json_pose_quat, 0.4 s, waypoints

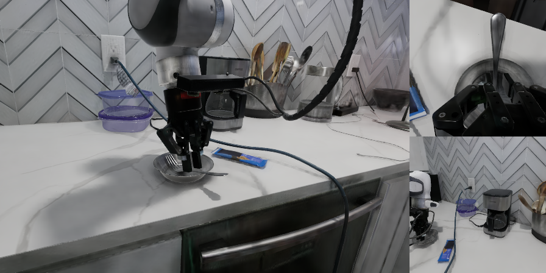R 462 77 36, -27 -5 -96, -16 99 0, 20. Camera 49 325 262, 79 -53 -32, -54 -84 6
{"arm": {"position": [0.462, 0.077, 0.036], "rotation": [0.140, 0.082, -0.987, 0.012], "gripper": 0.020}}

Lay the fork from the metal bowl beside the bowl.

{"arm": {"position": [0.461, 0.075, 0.027], "rotation": [0.141, 0.086, -0.986, 0.014]}}
